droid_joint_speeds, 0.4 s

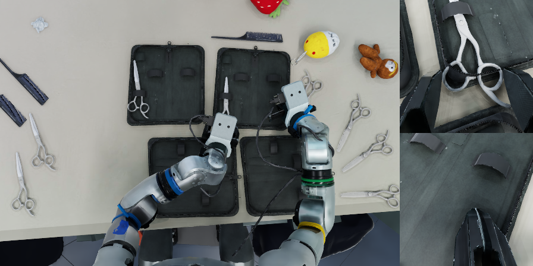R joints -40 -41 3 16 21 55 31, 381 -253 16, 69 22 -69, 30 -95 0, 0. L joints -53 8 -48 11 -71 41 63, 329 -103 16, 69 -26 -67, -36 -93 -1, 56. Camera 152 -9 845, 19 -4 -98, -9 -100 2

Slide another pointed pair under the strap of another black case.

[0.00, 0.00, 0.00, 0.00, 0.00, 0.00, 0.00, 1.00, -0.19, -0.14, 0.02, 0.43, 0.07, -0.10, -0.12, 0.82]
